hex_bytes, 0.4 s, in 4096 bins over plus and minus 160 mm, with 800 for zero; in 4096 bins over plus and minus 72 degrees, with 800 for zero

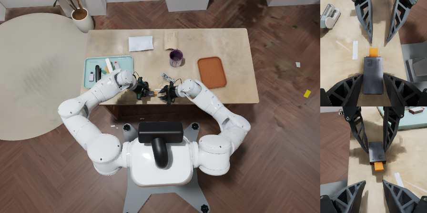R -5 1155 438, -73 68 11, 14 0 99, 26. L -88 1149 454, 51 86 -2, -3 0 -100, 30. Camera 1189, -1 95 30, 100 1 0

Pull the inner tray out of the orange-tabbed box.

7FA7FA8017FD7FD802AC079382C94E7C480086CBEB
